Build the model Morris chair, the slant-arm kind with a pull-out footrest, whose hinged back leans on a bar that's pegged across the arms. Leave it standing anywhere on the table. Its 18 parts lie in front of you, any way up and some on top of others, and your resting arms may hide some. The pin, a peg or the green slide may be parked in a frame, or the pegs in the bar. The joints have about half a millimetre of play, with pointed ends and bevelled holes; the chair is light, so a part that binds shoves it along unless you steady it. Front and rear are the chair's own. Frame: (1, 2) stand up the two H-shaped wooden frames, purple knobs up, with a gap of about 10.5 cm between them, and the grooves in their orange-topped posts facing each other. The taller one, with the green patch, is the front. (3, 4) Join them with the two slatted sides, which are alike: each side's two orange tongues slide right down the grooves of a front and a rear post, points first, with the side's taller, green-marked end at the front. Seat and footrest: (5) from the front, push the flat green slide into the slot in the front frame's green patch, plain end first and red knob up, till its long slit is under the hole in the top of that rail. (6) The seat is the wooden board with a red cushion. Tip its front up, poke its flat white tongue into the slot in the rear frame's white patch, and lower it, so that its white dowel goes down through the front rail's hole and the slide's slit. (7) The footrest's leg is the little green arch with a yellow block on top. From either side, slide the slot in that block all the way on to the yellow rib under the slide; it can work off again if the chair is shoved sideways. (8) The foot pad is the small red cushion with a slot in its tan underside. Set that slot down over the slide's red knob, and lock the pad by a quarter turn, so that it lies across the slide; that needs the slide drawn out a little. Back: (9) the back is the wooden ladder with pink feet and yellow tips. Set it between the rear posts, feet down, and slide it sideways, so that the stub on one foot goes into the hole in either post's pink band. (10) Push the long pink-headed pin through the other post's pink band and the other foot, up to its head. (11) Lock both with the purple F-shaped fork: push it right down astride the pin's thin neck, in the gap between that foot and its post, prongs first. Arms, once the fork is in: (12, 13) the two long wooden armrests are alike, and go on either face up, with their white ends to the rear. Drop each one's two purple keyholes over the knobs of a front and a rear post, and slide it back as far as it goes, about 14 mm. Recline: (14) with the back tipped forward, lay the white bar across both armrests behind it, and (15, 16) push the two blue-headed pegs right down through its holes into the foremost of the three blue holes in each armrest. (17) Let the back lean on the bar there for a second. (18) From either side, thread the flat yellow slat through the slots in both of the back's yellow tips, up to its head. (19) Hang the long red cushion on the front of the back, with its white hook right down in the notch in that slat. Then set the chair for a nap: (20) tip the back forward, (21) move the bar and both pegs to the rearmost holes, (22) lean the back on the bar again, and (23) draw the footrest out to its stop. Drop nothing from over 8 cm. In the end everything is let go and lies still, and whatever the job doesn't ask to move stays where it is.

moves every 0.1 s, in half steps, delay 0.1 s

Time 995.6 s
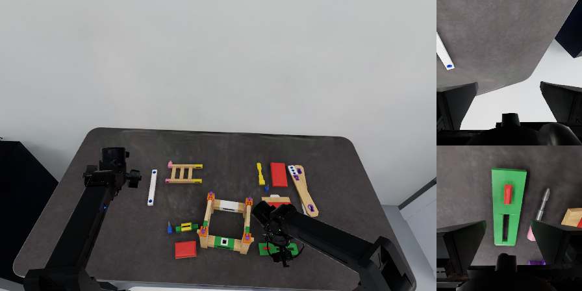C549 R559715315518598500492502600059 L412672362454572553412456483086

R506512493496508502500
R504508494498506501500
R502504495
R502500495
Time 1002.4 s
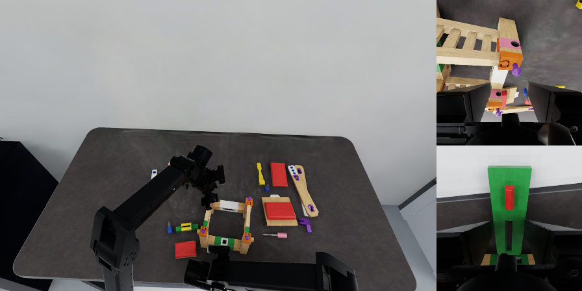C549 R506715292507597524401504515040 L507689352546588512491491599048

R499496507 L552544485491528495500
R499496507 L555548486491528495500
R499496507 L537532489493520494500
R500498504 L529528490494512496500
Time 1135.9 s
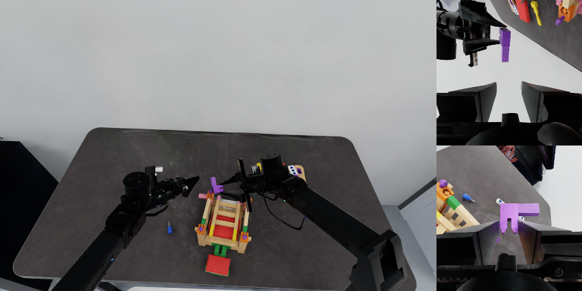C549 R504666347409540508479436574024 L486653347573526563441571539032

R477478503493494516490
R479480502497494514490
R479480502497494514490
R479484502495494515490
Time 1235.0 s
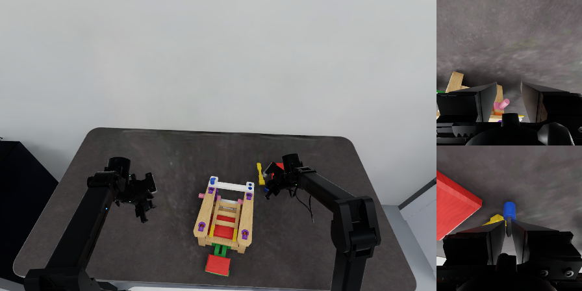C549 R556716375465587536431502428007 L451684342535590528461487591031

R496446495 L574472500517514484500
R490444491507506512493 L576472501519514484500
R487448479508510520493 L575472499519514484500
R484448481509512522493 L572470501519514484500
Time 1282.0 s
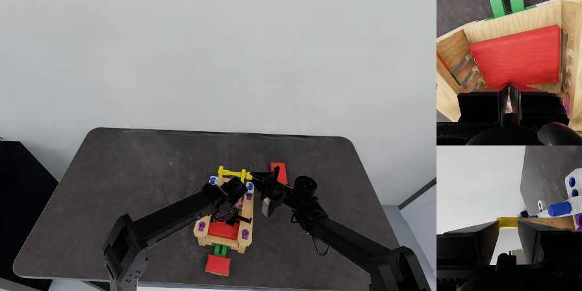C549 R531671359424513563494596473023 L517700335519597518410510542000

R487500505 L499524498
R489500505 L499524498
R487500505 L499524498
R483500505 L499524498
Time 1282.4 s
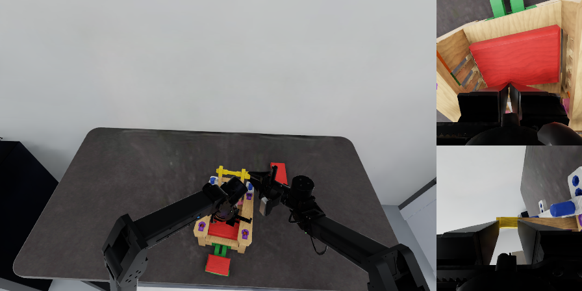C549 R530671360424513564494596473023 L517700335519597518410510542000

R500500500 L499524498
R500500500 L500524496
L500524494
R496500500 L500524494
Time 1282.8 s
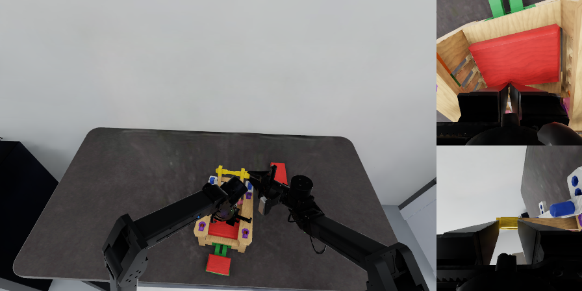C549 R530671361425513565494596473023 L517700335519597518410509542000

L500524494
R497500497500500500518 L500524494
R497500497500500500518 L500524494
R498500501500500500514 L500524494
L500524494
L500524494
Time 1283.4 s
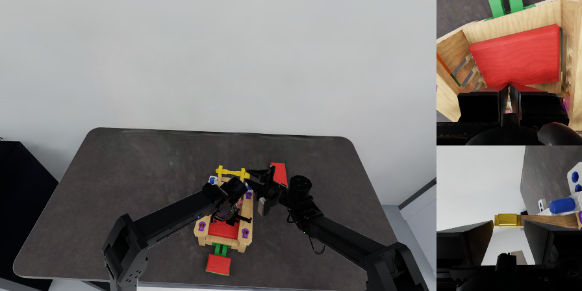C549 R529672360424513564494596473039 L517700335519597518410509542000

L500524494
L500524494
R517498489 L500524494
R532498474497500499500 L500524494
R523498478 L498496494
R506502489 L496470495
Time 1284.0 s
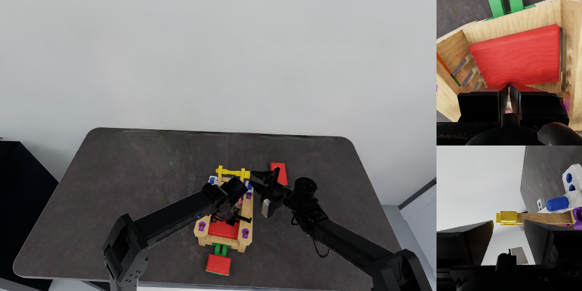C549 R532671358425513564494596472039 L517700335518597518410509542000

R500506496 L495450493498500501500
R500502496 L498434496
R516506496495508504500 L474444504504492498500
R531510496490516508500 L445456509504484498500
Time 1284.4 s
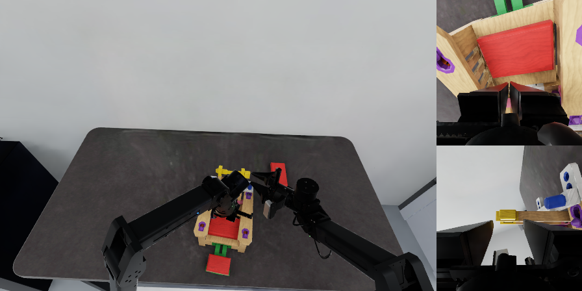C549 R533671357424514564493595471040 L516691335518597518409509541000

R539510501487520512500 L431466515504480500500
R536508505486520512500 L430474514503478501500
R531510507486520512500 L429480512502478499500
R529512508486522512500 L425480513504478498500
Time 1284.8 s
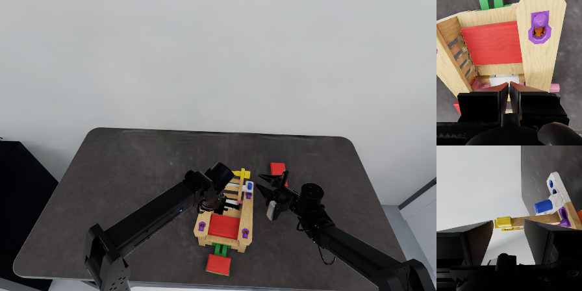C549 R539674357431515571484592464040 L504684339516596523405509529000

R519506505490514508500 L454488508502486499500
R519506505490514508500 L455492507503486501500
R522508506489518509500 L443492508502482499500
R525514509485522511500 L424486514504478500500
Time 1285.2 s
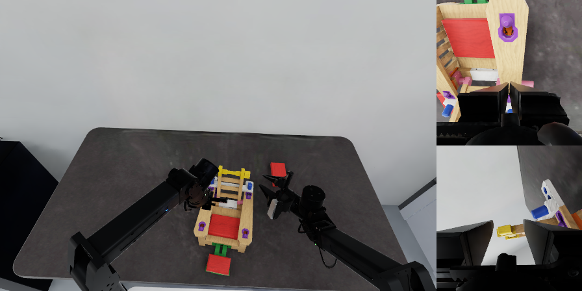C549 R543675358437517576475588460040 L493681341514595527402509518000

R518510506490514508500 L452490509504486500500
R516510507490514508500 L455496506502486499500
R519510510487516510500 L443496508504482498500
R524514512485520511500 L426490515506478498500
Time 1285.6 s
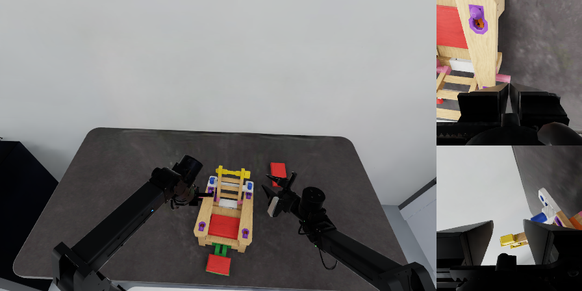C549 R546677359444519581466583456040 L482679343510595530401509506000

R516512507490514506500 L454492510504488498500
R516510507490516508500 L454496510504488498500
R516514508487518510500 L444500510504482498500
R520518511483520511500 L428496514506478498500
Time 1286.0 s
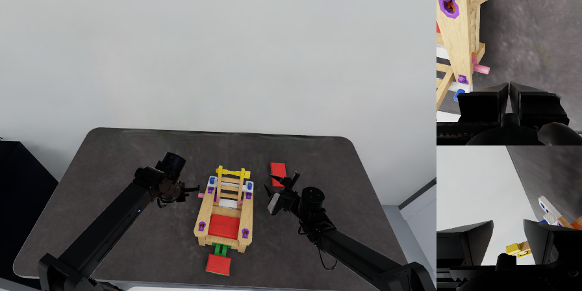C549 R549679361451522584457578454040 L470678346507594534401510494000

R514512507488514507500 L456498509504488498500
R512510508490514508500 L456500509504488498500
R515512511489516509500 L444502512504484498500
R519514514485520511500 L427502517506480498500
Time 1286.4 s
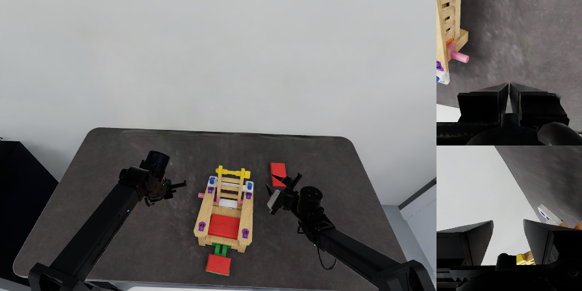C549 R551681363458527587448571453040 L459677348503593536402511481000

R513508510490514508500 L457502511504490498500
R512510508490514508500 L459504510504490498500
R513514512487516510500 L446506511506484498500
R517516515485520511500 L428508514506478500500
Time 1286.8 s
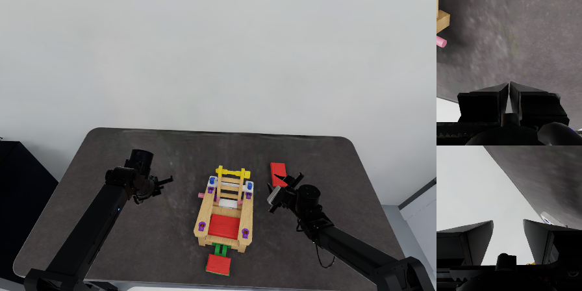C549 R554683365465531588439564453040 L447678351500592538405512470000

R512510508490514506500 L457504511506488500500
R512510508490514506500 L460512512506490498500
R513514512487518510500 L448520515506486498500
R517518515485520511500 L433526516506482498500
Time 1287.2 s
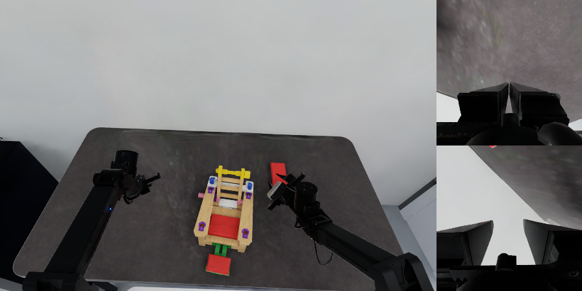C549 R556686367471537589431557454040 L436680353495591540410513459000

R512512508490514506500 L461516511504490498500
R513514512487518510500 L490504506
R519520520482524514500 L503500503
R522528523479530517529 L505500502
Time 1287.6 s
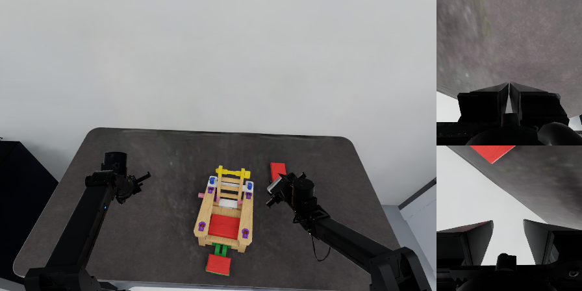C549 R558688370479543588423548458040 L429683354493591541413514453000

R525532524477532518529 L505500502
R525532524476532516531 L504500500
R525534524475532517518 L503500501
R526536526475532517509 L503500503
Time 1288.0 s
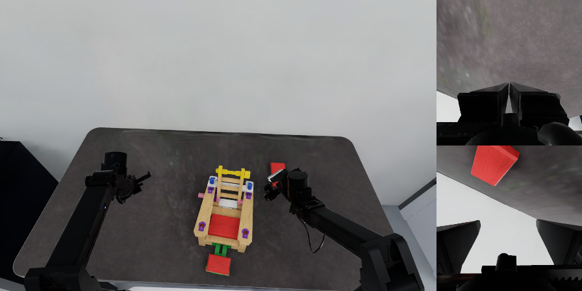C549 R562694375490554583411533468078 L429683354493591541413514453000

R528538525475532517500 L505500502
R528540525476532516500 L504500500
R526542526476530516500 L503498501
R527544528476530516500 L503498503
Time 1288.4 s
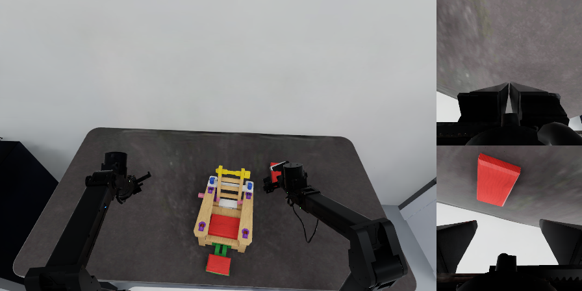C549 R566701381498566575403518482083 L429683354493591541413514453000

R526542526478528515500 L504500500
R519532516485520511500 L504498500
R513528512488514507500 L503498501
R510524513492512506500 L503498501
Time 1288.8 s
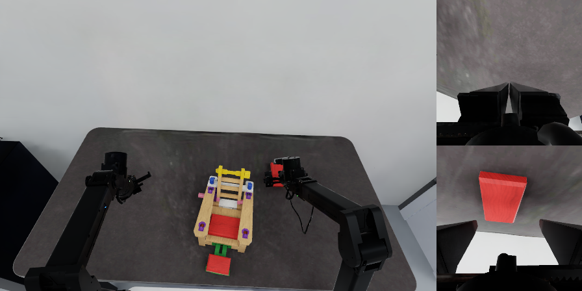C549 R570707386503575566400508496083 L429683354493591541413514453000

R510522513491510504500 L503498501
R508518510493508503500 L504498500
R507516508494506502500 L504498500
R507516508494504502500 L503500501
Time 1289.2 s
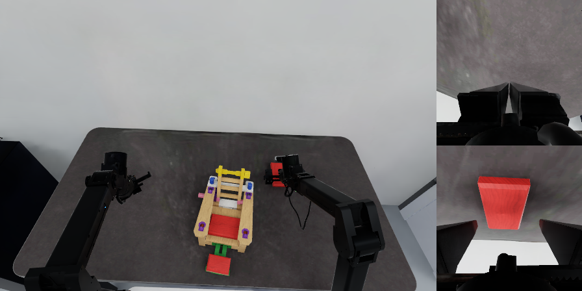C549 R572711389505578563400505502083 L429683354493591541413514453000

R507514508494504502500
R507514508494506502500
R504512505
R503508501
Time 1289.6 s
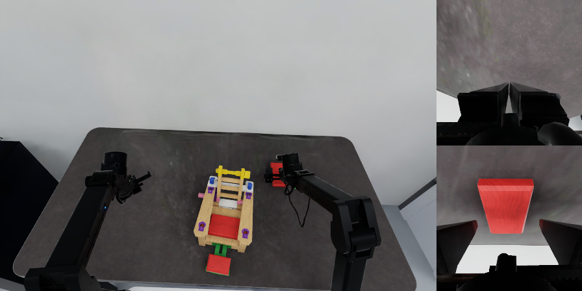C549 R573713391505580560400502505083 L429682354493591541413514453000

R503504501
hold
hold
hold
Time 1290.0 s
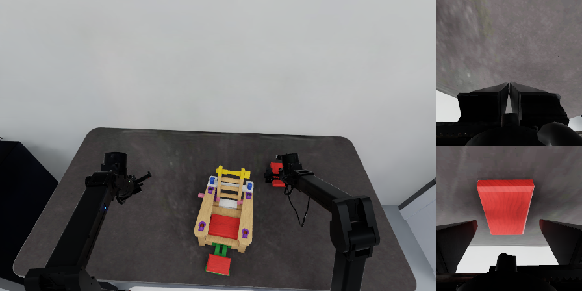C549 R573713391505580560400502506083 L429683354493591541412515454000

hold
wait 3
R503514514501498497500
R504526526
R505530528
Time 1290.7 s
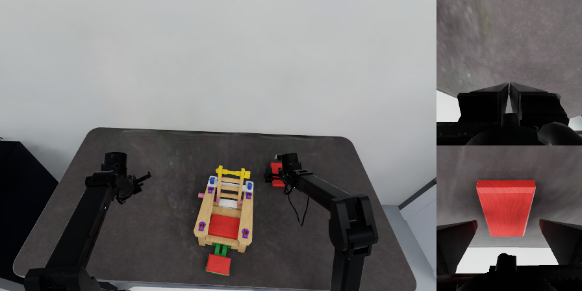C549 R573715392505580559400503506083 L429683354493591541412515454000

R501524523
R498510516
R499502507
R497496503502498499460
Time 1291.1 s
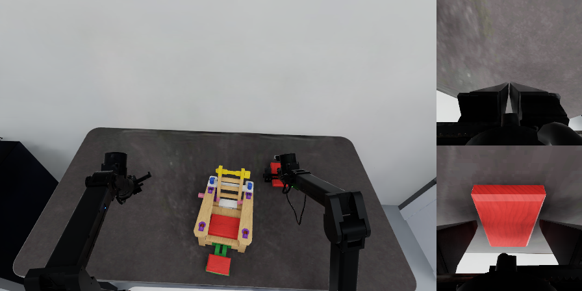C549 R574720395506580559400503506083 L429683354493591541412515454000

R499498503502498499460
R499498503502498499460
R497498503502498499460
R497498503502498499460
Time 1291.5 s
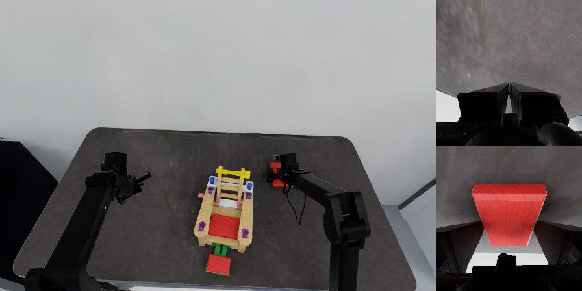C549 R574720395506580559400504505064 L429683354493591541412515454000

R499498503502498499460
R496474491
R494448481500496500490
R490450454500488500490
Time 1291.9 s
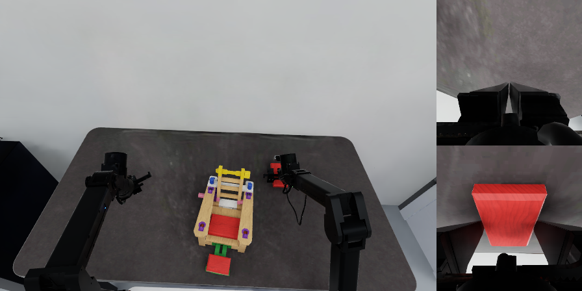C549 R574718394506581559400504505064 L429683354493591541412515454000

R485466437501482502490
R481484428498478501490
R485486459503484501490
R485484463505484502490
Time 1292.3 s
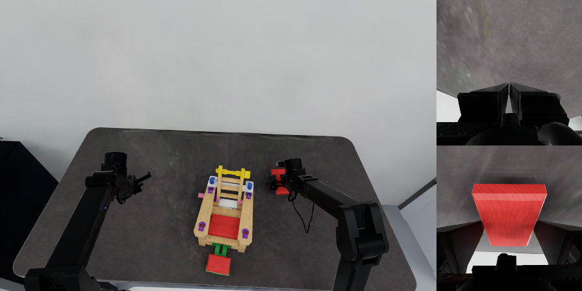C549 R572714382501582557400504496064 L429683354493591541412515454000

R485486448505482502490
R481486432503478501490
R484484461505484502490
R484488461505484502490
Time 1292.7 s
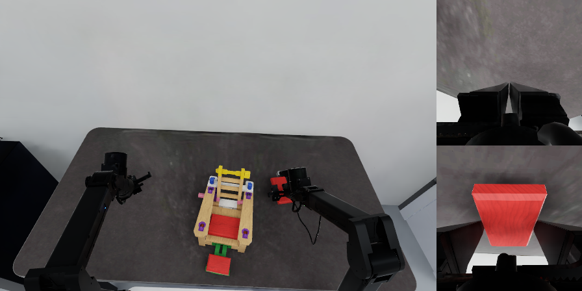C549 R571713370495583556401503486064 L429683354493591541412515454000

R484492446505480502490
R480494430504476500490
R484490461507484501490
R484492461507484501490
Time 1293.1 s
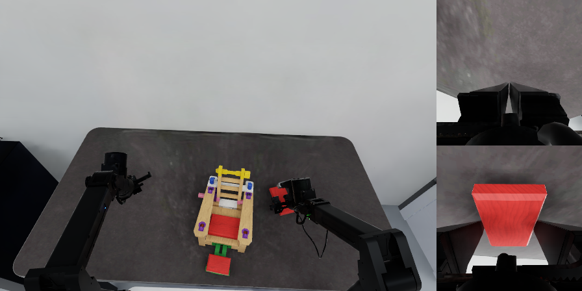C549 R569714359489583555403503476064 L429683354493591541412515454000

R485494448507482501490
R481498437505478502490
R483494459505484502490
R486496471506486504490
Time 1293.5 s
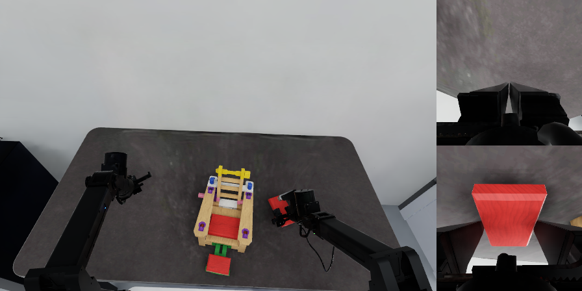C549 R567714348484582554406503467064 L429683354493591541412515454000

R489498472506486504490
R488500470505488502490
R488496477505490502490
R489494483505490502490
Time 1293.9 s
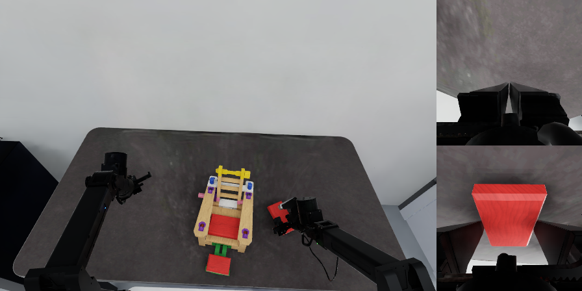C549 R566716341480582553408503461064 L429683354493591541412515454000

R490494487505492502490
R489496489505492502490
R489496489506492504490
R489494489506492504490
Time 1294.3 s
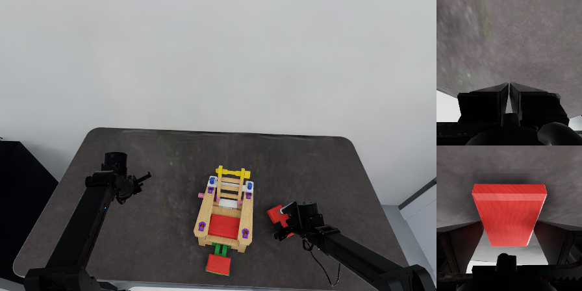C549 R566717338478582553409503458064 L429683354493591541412515454000

R490492491505494502490
R490492497505494502490
R494492500505496502490
R494492502
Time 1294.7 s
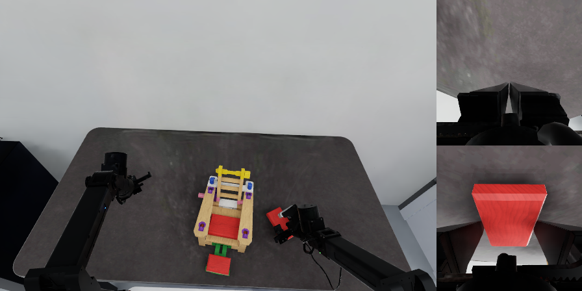C549 R565717336477582553410503456064 L429683354493591541412515454000

R493490505
R493490505
R493490505
R493490505
R493490505
R493490505
R494492502
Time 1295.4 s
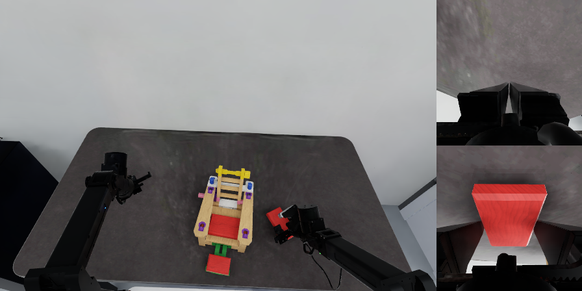C549 R565717336476581553410503456064 L429683354493591541412515454000

R496496502
hold
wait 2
R503508501
R505518502499502498490
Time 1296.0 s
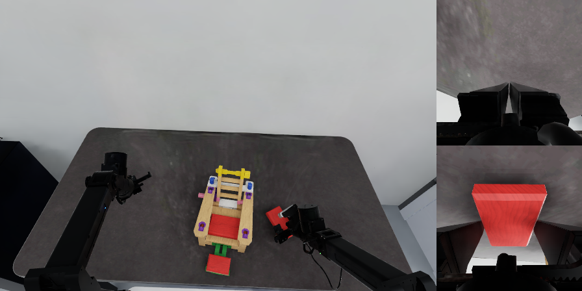C549 R564716336475580554411503455064 L429683354493591541412515454000

R507522501
R507522501
R507512501
R505504502
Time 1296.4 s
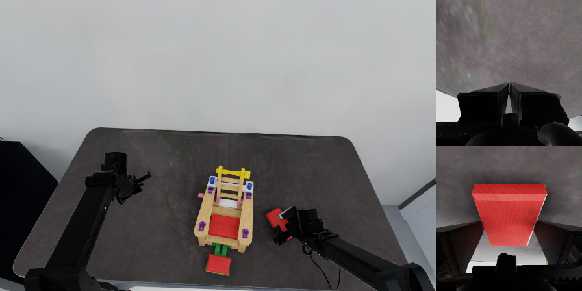C549 R565720336476581554411503455064 L429683354493591541412515454000

R504502500501502497518
R504502500501502497518
R504502500499502498515
R504504498
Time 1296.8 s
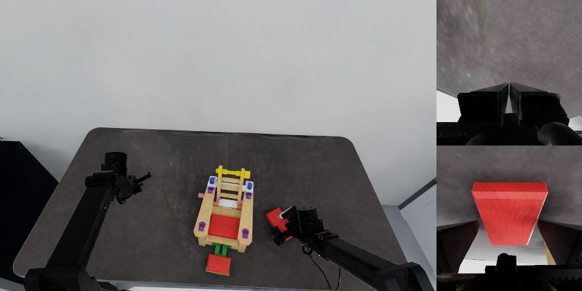C549 R565720337476580555411504455079 L429683354493591541412515454000

R505504496
R505506496
R505506496
R504490490
R506476482496500500500
R506468482
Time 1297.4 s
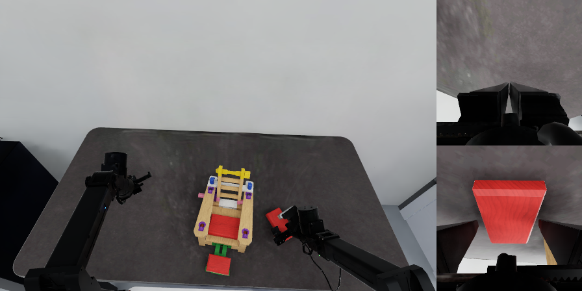C549 R565718337476580555411504455081 L429683354493591541412515454000

R507470480
R508486477482500492500
R509502479471500486500
R512512476462500481500
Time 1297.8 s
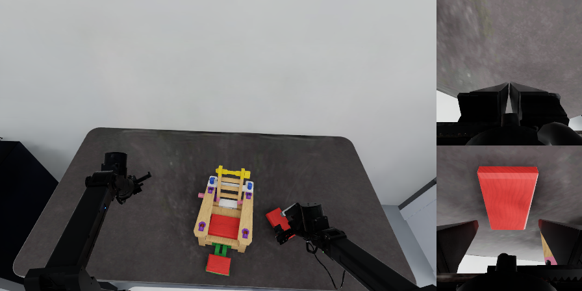C549 R565712335476582551411503455081 L429683354493591541412515454000

R515514472459502478500
R516514470459502478489
R518512469459502478489
R518512469459502478504
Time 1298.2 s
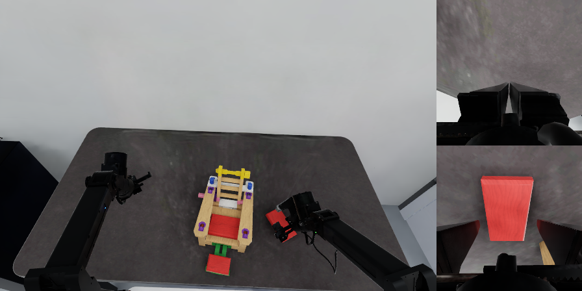C549 R566713332486594531412503453074 L429683354493591541412515454000

R515510468459502478508
R517510467459502478509
R519508466459502478505
R519506466459502478500
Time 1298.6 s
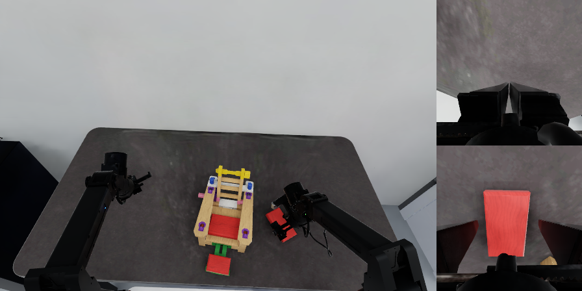C549 R568714329498600509412502452082 L429683354493591541412515454000

R518504465459502478500
R515502472472502484500
R512500478485502489500
R509500485493502494500
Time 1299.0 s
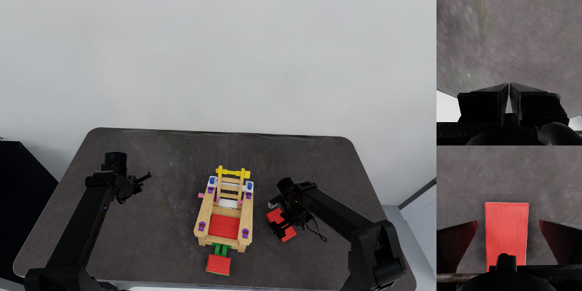C549 R569715327507599491412502452083 L429683354493591541412515454000

R508502488494502496500
R508502488494502496500
R508500488494502496500
R508500488494502496500
R508502488494502496500
R508502488494502496500
R508500488494502496500
R508500488494502496500
R508502488494502496500
R508502488494502496500
R509502490494502496500
R508500488494502496500
R508500488496502495500
R506500489496502495500
R507500491494502496500
R507500491494502496500
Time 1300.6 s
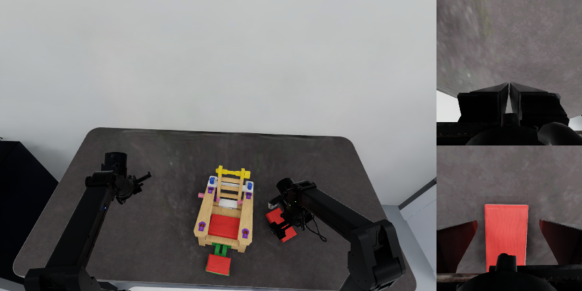C549 R569715326508599491412502452083 L429683354493591541412515454000

R508502488494502496500
R510502487494502496500
R508502488494502496500
R508502488494502496500
R508502488494502496500
R508502488494502496500
R512520482493502494500
R519540477493504492500
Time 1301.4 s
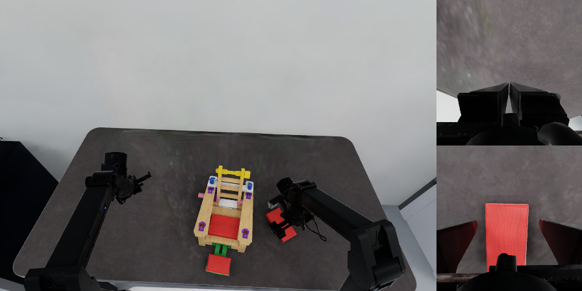C549 R569715326508599490412502452083 L429683354493591542412515454000

R517542482495502493500
R510534494
R506520498
R507508495
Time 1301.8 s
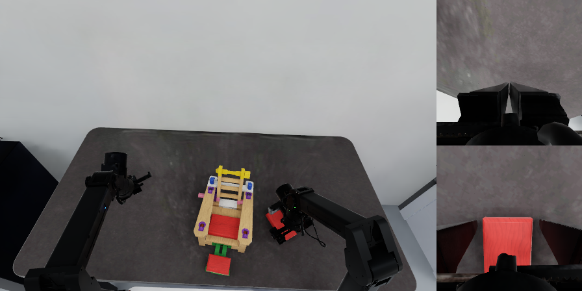C549 R571722324510599488412503453083 L429683354493591542412515454000

R507502495497500499460
R507500495497500499460
R504500494497500499460
R504500494497500497460
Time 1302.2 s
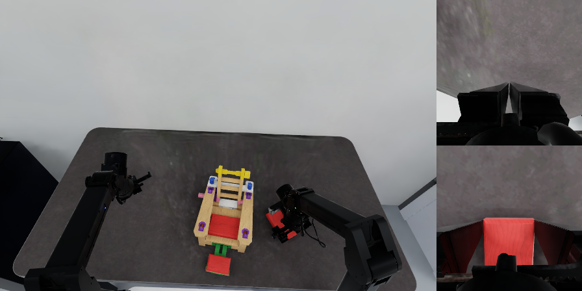C549 R571722324510599488412503453064 L429683354493591542412515454000

R504500494497500497460
R503500492497500499460
R497468493500502500490
R493436494503502501490
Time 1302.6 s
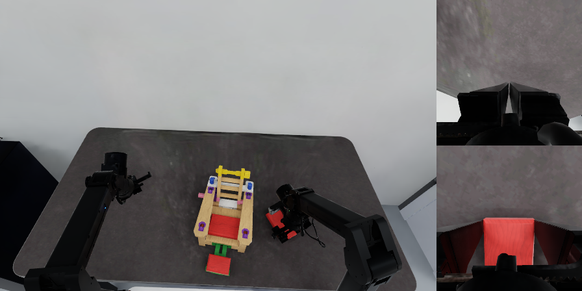C549 R571722324510599488412503453064 L429683354493591542412515454000

R480410489514508503490
R470402480523516504490
R465410478528520504490
R463422483531522502490
